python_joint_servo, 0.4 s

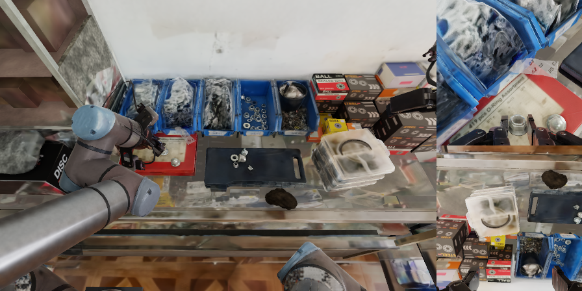R joints 45 -127 110 -95 -71 -41, 372 -366 433, 49 -1 -87, -1 100 -2, 87. L joints 64 -90 135 -163 -90 -159, 496 217 126, 41 -19 -89, -69 -71 -16, 26. Camera 79 3 765, 54 1 -84, 1 -100 -1
right.servo_j([0.793, -2.221, 1.920, -1.653, -1.238, -0.717])
right.gripper.move(0.087)
left.servo_j([1.113, -1.563, 2.363, -2.846, -1.567, -2.781])
left.gripper.move(0.026)

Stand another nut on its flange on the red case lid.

left.servo_j([1.363, -1.263, 2.472, -3.437, -1.843, -2.803])
left.gripper.move(0.000)
